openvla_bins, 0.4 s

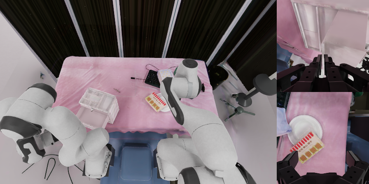R 230 26 959, -1 48 88, -3 88 -48, 85. L -412 238 1014, 82 -29 49, 14 -74 -66, 6. Camera 1159, 2 -48 -88

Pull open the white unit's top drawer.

128 128 128 128 128 128 255 126 132 126 128 128 128 0
